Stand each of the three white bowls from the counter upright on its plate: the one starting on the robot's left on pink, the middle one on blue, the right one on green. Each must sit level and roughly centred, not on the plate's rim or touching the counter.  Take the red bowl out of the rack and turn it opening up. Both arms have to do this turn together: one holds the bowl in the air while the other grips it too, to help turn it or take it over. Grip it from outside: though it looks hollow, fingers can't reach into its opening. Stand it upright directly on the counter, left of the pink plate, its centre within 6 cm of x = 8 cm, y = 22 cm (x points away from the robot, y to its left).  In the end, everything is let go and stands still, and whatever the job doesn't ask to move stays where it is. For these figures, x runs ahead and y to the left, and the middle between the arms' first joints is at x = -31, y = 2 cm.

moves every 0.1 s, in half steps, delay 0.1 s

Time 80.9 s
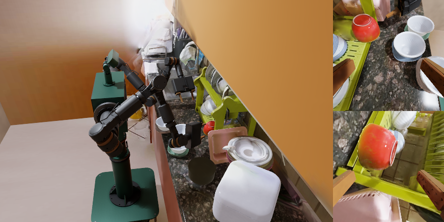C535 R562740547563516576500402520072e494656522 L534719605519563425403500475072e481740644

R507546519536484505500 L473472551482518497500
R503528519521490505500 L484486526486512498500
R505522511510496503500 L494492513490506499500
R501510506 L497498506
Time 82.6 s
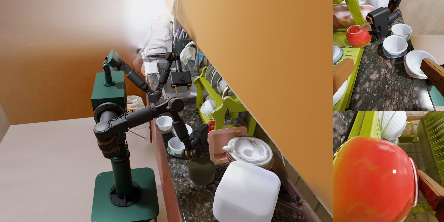C535 R570748562557504582502400503064e507670515 L530715612512554416401500485072e483739649

R500500500500500500480
hold
R490478501
R480458499
R477436523501492508490
R473422547504482517490
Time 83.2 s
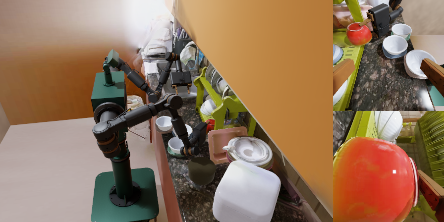C535 R566741564555507583506400504064e504663515 L530715612512554416401500485072e483739649

R474430565506476531490
R477450574503472547490
R476462567504474553490
R472468555504480555490
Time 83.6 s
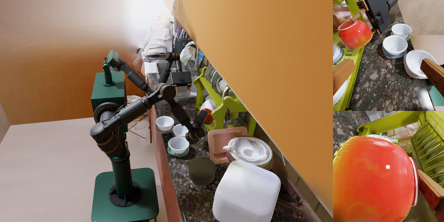C535 R560731578534518592538408504064e498651514 L530715612512554416401500485072e483739649

R465476544506482559490
R462480537506484559490
R459482531508486560490
R456482526510488560490
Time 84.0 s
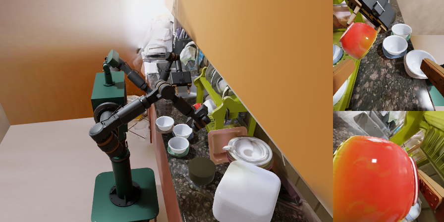C535 R551727587512524596575434507064e498647511 L530715612512554416401500485072e483739649

R453484519510488560490
R451486517510490560490
R449486515510490558490
R448486513510492558490
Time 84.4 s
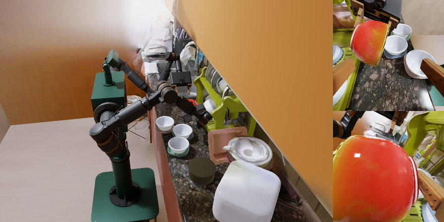C535 R541723591494519598596473511064e501647507 L530715612512554416401500485072e483739649

R456488508509494548490
R465490505509496538490
R484496502503498519490
hold
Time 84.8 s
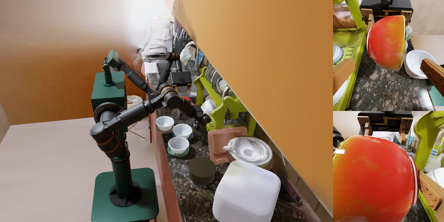C535 R533722592486511598599500514064e504649504 L530715612512554416401500485072e483739649

hold
hold
hold
L507512481500502498500
L513524464500504498500
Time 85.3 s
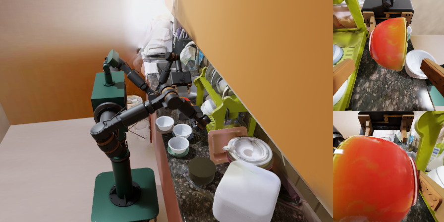C535 R533722592486511598599500514064e504650504 L531715611513553416401501486072e482740648

L511532453
L507534449502502500500
L505532452
L504528458
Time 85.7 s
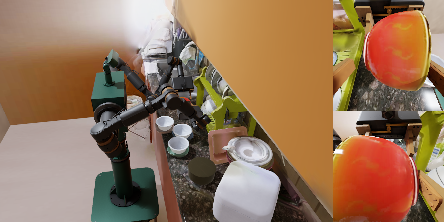C535 R533722592486511598599500514064e504650504 L533722601511554417401501487072e480743645

L501516476500502500471
L499506492500502500471
L500502500500500500480
L500500500500500500481
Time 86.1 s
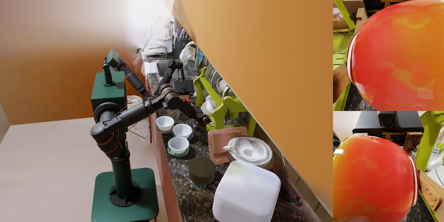C535 R533722592487511598599500513064e504650504 L533724598511554417401501488064e478744643

L500500500500500500481
hold
R500500498500500502514
R501500496500500500509
R504496470500500500505
R508494443
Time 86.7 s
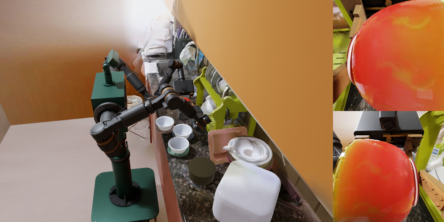C535 R533721590486510598599500514073e505649501 L533725598511555417401501488064e478745643

R514490415 L481504520498488512490
R516486399 L462508541499478524490
R516486415 L444514551497466536490
R513486435 L436518553493456546490
